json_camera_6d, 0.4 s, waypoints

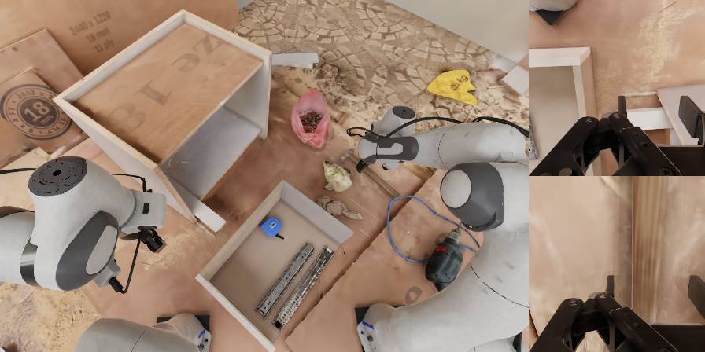R 432 -42 1102, -1 47 88, -77 56 -30, 70. L -280 152 643, -2 45 89, -74 -61 29, 53. Camera 984, 2 -45 -89
{"right": {"position": [0.432, -0.042, 1.102], "rotation": [0.635, 0.687, -0.354, -0.772, 0.557, -0.305], "gripper": 0.070}, "left": {"position": [-0.280, 0.152, 0.643], "rotation": [-0.671, 0.654, -0.349, -0.741, -0.607, 0.288], "gripper": 0.053}}

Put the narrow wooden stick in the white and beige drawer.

{"right": {"position": [0.433, -0.044, 1.116], "rotation": [0.642, 0.691, -0.333, -0.767, 0.567, -0.301], "gripper": 0.070}, "left": {"position": [-0.280, 0.153, 0.643], "rotation": [-0.671, 0.654, -0.349, -0.741, -0.607, 0.287], "gripper": 0.053}}
